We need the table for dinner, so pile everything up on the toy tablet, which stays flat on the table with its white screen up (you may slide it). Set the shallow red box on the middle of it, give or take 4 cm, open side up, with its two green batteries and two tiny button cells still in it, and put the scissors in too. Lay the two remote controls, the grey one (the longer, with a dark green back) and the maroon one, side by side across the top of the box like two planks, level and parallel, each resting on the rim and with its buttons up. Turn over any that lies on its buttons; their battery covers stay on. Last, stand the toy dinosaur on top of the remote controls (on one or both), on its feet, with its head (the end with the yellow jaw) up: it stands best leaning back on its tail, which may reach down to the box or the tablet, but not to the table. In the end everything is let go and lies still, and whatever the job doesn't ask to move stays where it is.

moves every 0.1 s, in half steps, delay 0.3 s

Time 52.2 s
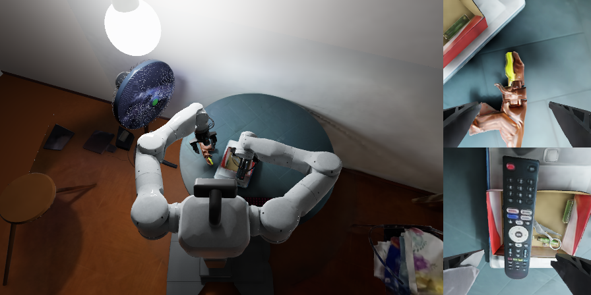C562 R534795394508596525405500532075e598718342 L482813414510597477408500460074e432725368

R502504491497502503500e503496497
R507520468490512511500e513490487
R512536438484526518500e528482471
R520544413477540526500e539476456
R523544398474554531500e545472440
R528540395474568531500e548472427
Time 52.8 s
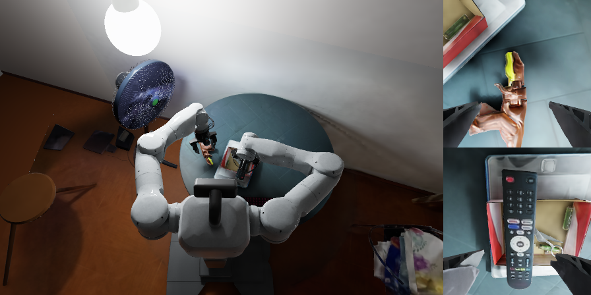C562 R535799387503598518409495541075e601716339 L482813414510597477408500460074e432725368

R527536397476576530500e547476419
R531530404479582525500e543482412
R531526413479582517500e535490414
R526520420482576510500e526498420
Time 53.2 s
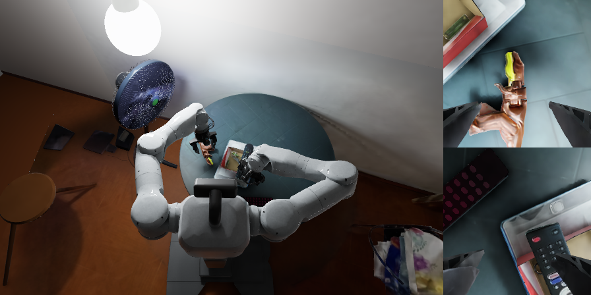C562 R538807366483598503441487579075e609712326 L482813414510597477408500460074e432725368

R520516429483564506500e518502430
R513512443486548503500e512504446
R509508467492528502500e506502466
R503502487498510500500e503500485
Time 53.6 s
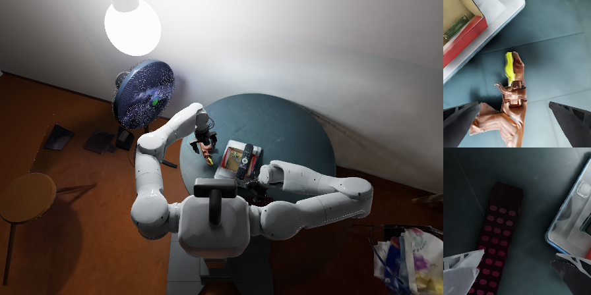C562 R543812349475597501492497600075e615710312 L482813414510597477408500460074e432725368

hold
hold
hold
hold
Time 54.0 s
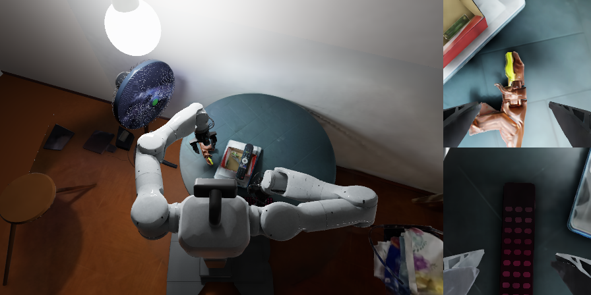C562 R544813345474597501504500600075e616711307 L482813414510597477408500460074e432725368

R500530500500502500491
R500560498500502500491
R501574487496500501495
R501552487
R502530489
R499514496
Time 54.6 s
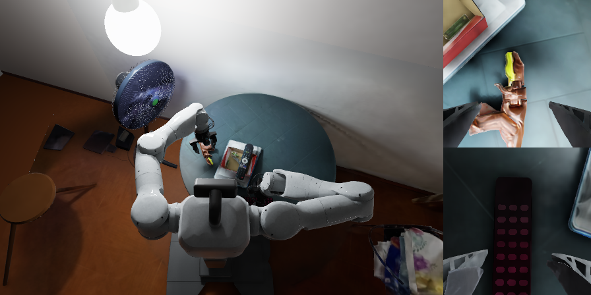C562 R544820346474597503505498600067e615711311 L482813414510597477408500460074e432725368

R500510498
R500506498500498500460
R500502498500498500460
R498500499500500500460
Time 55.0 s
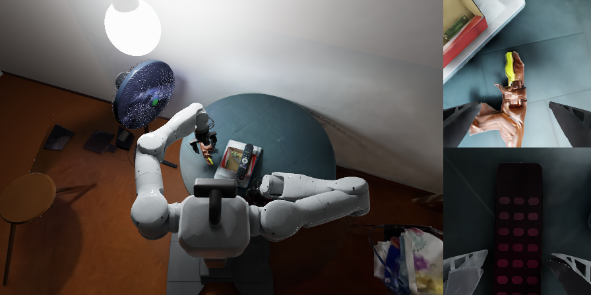C562 R545825345474597501505500600067e614712315 L482813414510597477408500460074e432725368

R498500499500500500460
R498502499500500500460
R500502498500500500460
R500494498
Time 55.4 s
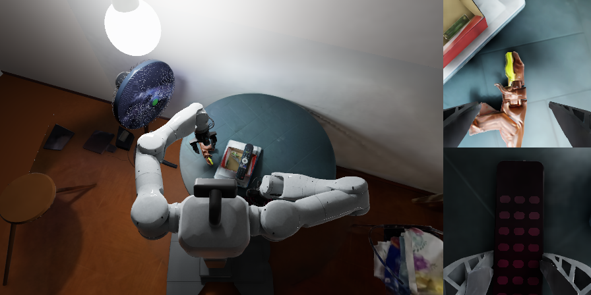C562 R545826345474597502505500600047e614712316 L482813414510597477408500460074e432725368

R500486498
R500456502
R501428504
R498414509
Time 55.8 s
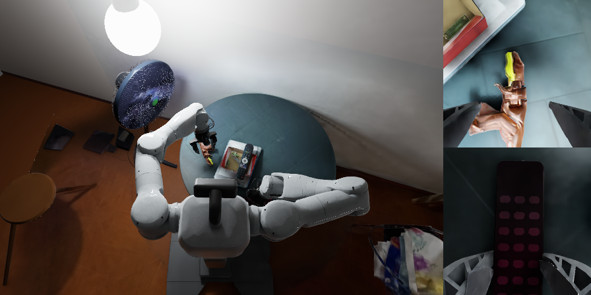C562 R544825344474597501505500600047e614712313 L482813414510597477408500460074e432725368

R496412511
R497412513
R497412513
R496446511
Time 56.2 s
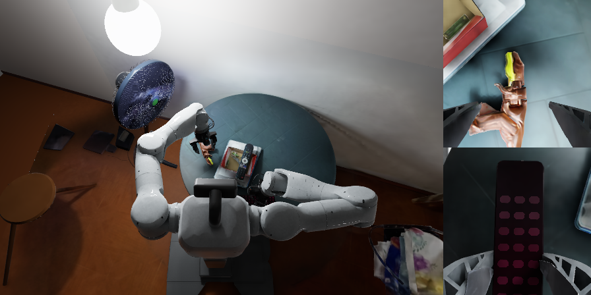C562 R545810343475597499505502600047e616711303 L482813414510597477408500460074e432725368

R498480511
R501498504
hold
hold
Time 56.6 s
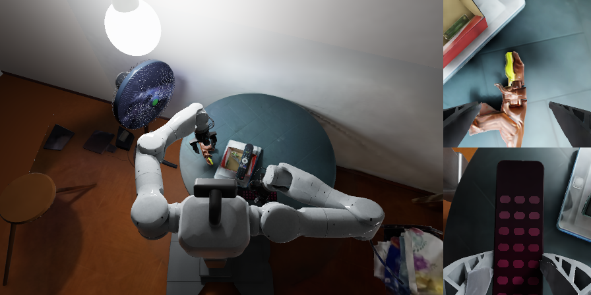C562 R544799344474597501505500600047e617712296 L482813414510597477408500460074e432725368

hold
R503500505500498500490e499498506
R508504517500494498490e500494518
R517510529499486496490e498488535
R524516542499480496490e495484550
R530518557501474494490e492482563
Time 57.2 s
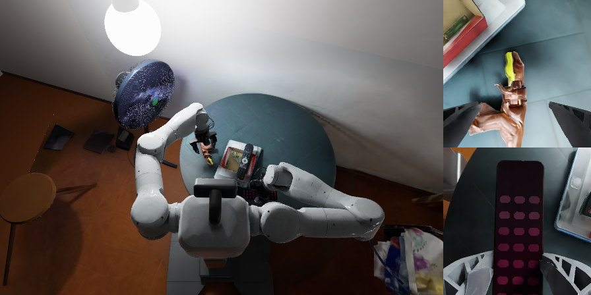C562 R545799346475597501503499600047e617711298 L482813414510597477408500460074e432725368

R529518571501468494490e485480577
R521516581499462494490e478484591
R515514589499458494490e468488598
R500510595499456494490e458496602
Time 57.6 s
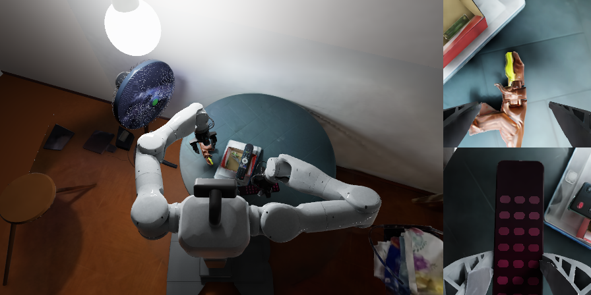C562 R550802357477597497484500599047e615708310 L482813414510597477408500460074e432725368

R486508598499452496490e449504605
R469508596498450499490e438510603
R456506591498450499490e431518599
R442506584496450501490e423526592
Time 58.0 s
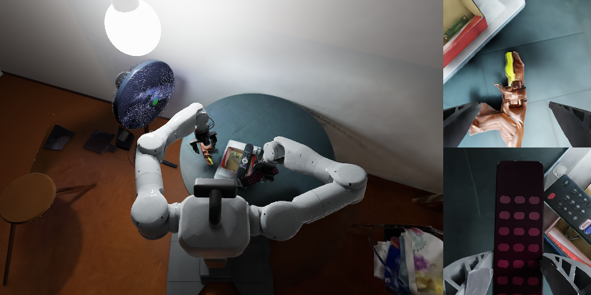C562 R550804376483598489453501588047e607707329 L482813414510597477408500460074e432725368

R433506573497450503490e418532581
R428506562497454503490e418534569
R426508550497458505490e419536558
R429508539497462505490e425534547
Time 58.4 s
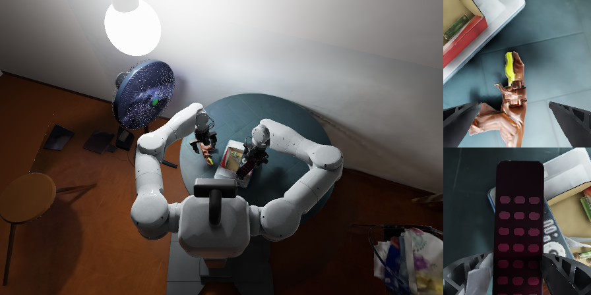C562 R539804393487597481424503565047e593711347 L482813414510597477408500460074e432725368

R437510527495468505490e432532535
R445510521497476505490e442528526
R462508513499484502490e459522516
R479506505498490500490e476514510
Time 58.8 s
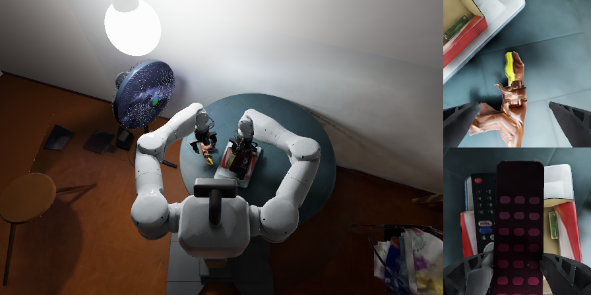C562 R526805401490597476409501541047e579716357 L482813414510597477408500460074e432725368

R490504502e489506505
hold
hold
hold
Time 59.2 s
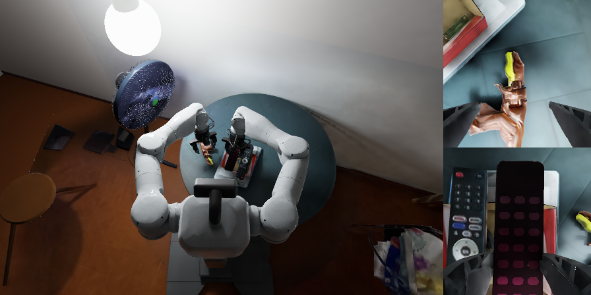C562 R520806403491596475406500534047e572719360 L482813414510597477408500460074e432725368

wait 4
R500514498
R500524498
R501526498
R501522498e493490504
R500518500e491484506
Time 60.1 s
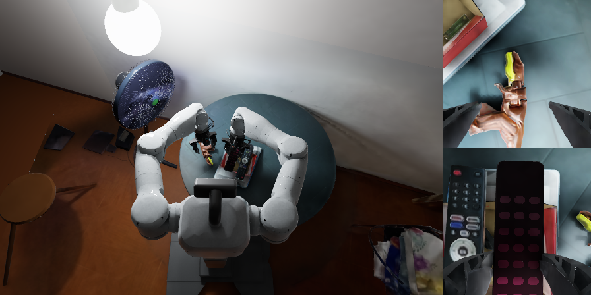C562 R520808403491596474406500533047e571720360 L482813414510597477408500460074e432725368

R503510503
R501508504
R500508500
R500510500
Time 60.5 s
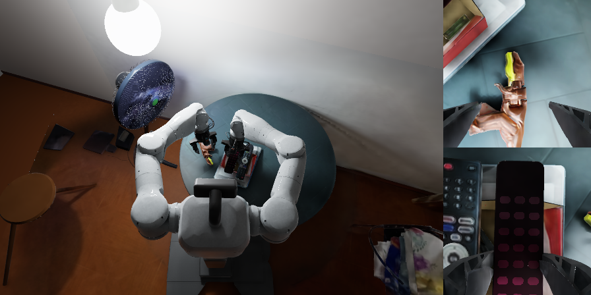C562 R520812403491596474406501533047e570720361 L482813414510597477408500460074e432725368

R500512500500502500490
R500508500e495490503
R502504500e497486503
R502498501
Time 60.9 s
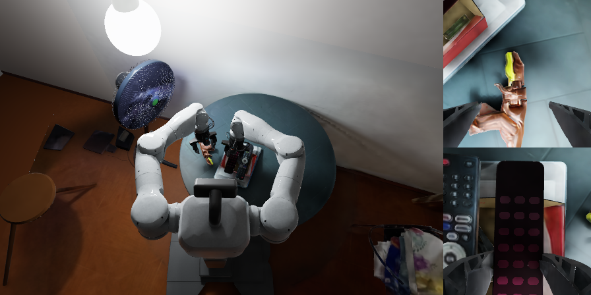C562 R520814403491596474406500534047e569720361 L482813414510597477408500460074e432725368

hold
hold
hold
R500500502500500502514
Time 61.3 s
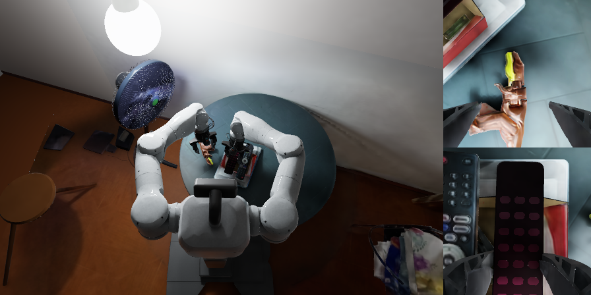C562 R520814402491596474406501534047e569719361 L482813414510597477408500460074e432725368

R500500500500500500508
R502500500500500500506
hold
hold
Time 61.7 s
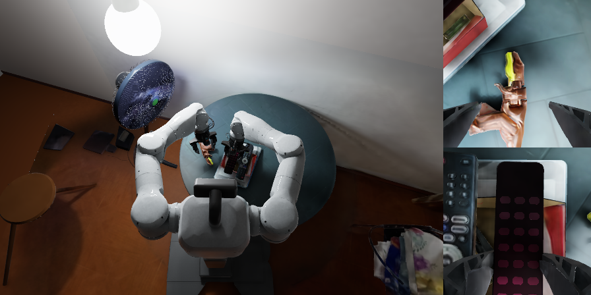C562 R520814403491596474406500534055e569719361 L482813414510597477408500460074e432725368

hold
R500480500
R500460500
R501438504
R499430504
R499454504
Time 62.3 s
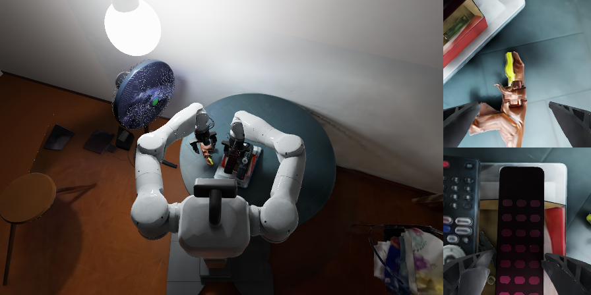C562 R520811402491596474406500534055e570717361 L482813414510597477408500460074e432725368

R499484504e498478500
Re497488503
hold
hold
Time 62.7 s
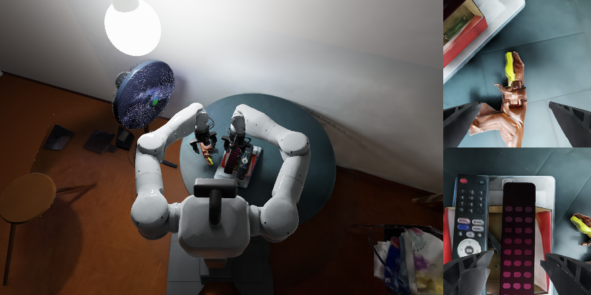C562 R520802402490596474406499535055e572712361 L482813414510597477408500460074e432725368

hold
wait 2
L502504501500496500481
L502508501500492500481
L502536501500494500489
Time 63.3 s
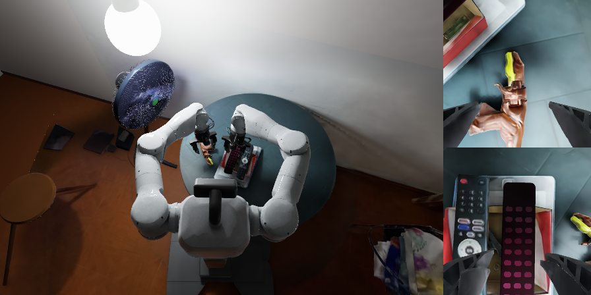C562 R520802403490596474406500534055e571711361 L482813414510597477408500460074e432725368

L502562500
L499564496
L497540497e523508501
L498522500e515498503
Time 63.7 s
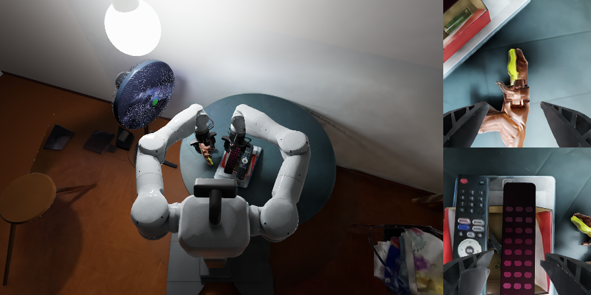C562 R520802403490596474406500534055e571711361 L483819415511597477410501457056e434727368

L495512503
L499508502
L500506500500500500460
L500502500500500500460
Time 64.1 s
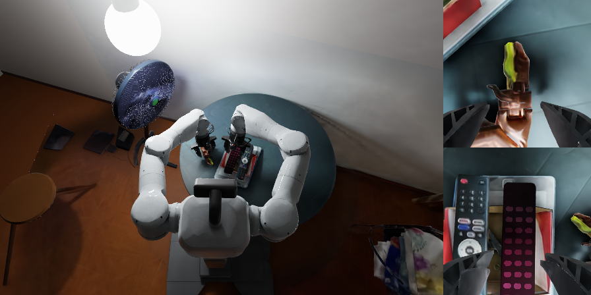C562 R520802403490596474406500534055e571711361 L482825414511597477410500457056e437729367

L500500500500500500460
L500500500500500500464
L500500500500500500464
L500500500500500500464
